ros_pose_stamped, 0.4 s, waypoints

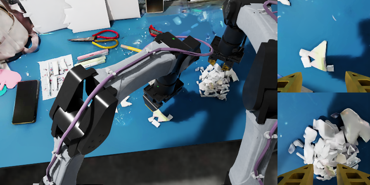R 424 -251 68, -2 0 -100, -50 -87 1, 23. L 285 -45 76, -6 7 -100, 67 -74 -9, 48. Camera 0 -5 719, 44 4 -90, 2 -100 -3
right_pose: {position: {x: 0.4244, y: -0.2513, z: 0.0679}, orientation: {x: 0.966, y: -0.259, z: -0.010, w: 0.004}}
right_gripper: {position: 0.0232}
left_pose: {position: {x: 0.2853, y: -0.0454, z: 0.0762}, orientation: {x: -0.933, y: -0.358, z: 0.014, w: 0.041}}
left_gripper: {position: 0.0481}

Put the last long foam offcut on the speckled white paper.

right_pose: {position: {x: 0.4246, y: -0.2512, z: 0.0770}, orientation: {x: 0.966, y: -0.259, z: -0.003, w: -0.002}}
right_gripper: {position: 0.0234}
left_pose: {position: {x: 0.2747, y: -0.0406, z: 0.0600}, orientation: {x: -0.928, y: -0.367, z: 0.023, w: 0.068}}
left_gripper: {position: 0.0489}
